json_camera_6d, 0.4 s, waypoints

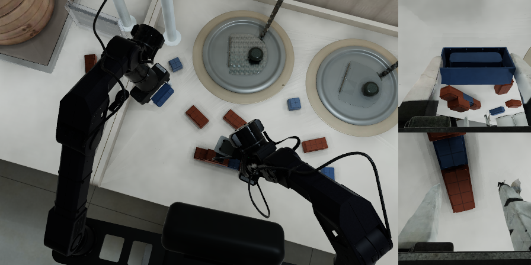R 130 73 915, -9 2 100, 44 -90 6, 53. L -104 -106 952, 29 27 92, 67 -74 1, 63. Camera 967, 0 -22 -97
{"right": {"position": [0.130, 0.073, 0.915], "rotation": [-0.893, -0.444, -0.071, 0.441, -0.896, 0.055], "gripper": 0.053}, "left": {"position": [-0.104, -0.106, 0.952], "rotation": [-0.681, -0.613, 0.401, 0.671, -0.742, 0.006], "gripper": 0.063}}

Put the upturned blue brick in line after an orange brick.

{"right": {"position": [0.064, 0.021, 0.875], "rotation": [-0.528, -0.736, -0.424, 0.848, -0.486, -0.212], "gripper": 0.054}, "left": {"position": [-0.029, -0.113, 0.903], "rotation": [-0.257, -0.596, 0.761, 0.531, -0.745, -0.404], "gripper": 0.051}}
